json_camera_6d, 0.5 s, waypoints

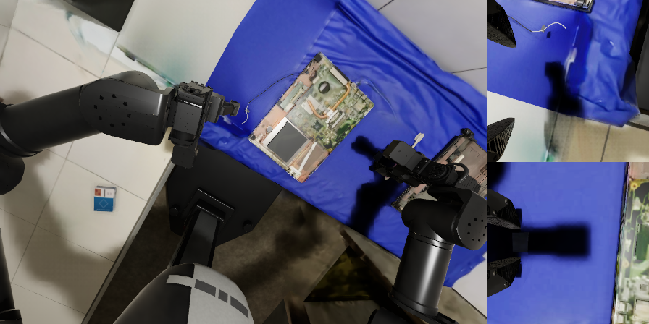R 457 -15 719, 0 -25 97, 54 -81 -21, 40. L -79 -183 595, 5 -41 91, -94 -33 -9, 92. Camera 709, 0 25 -97
{"right": {"position": [0.457, -0.015, 0.719], "rotation": [-0.839, -0.527, -0.136, 0.544, -0.813, -0.208], "gripper": 0.040}, "left": {"position": [-0.079, -0.183, 0.595], "rotation": [-0.335, 0.853, 0.401, -0.941, -0.327, -0.090], "gripper": 0.092}}

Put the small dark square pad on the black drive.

{"right": {"position": [0.457, -0.016, 0.717], "rotation": [-0.840, -0.524, -0.138, 0.542, -0.813, -0.213], "gripper": 0.000}, "left": {"position": [-0.080, -0.183, 0.594], "rotation": [-0.334, 0.852, 0.403, -0.941, -0.326, -0.091], "gripper": 0.092}}
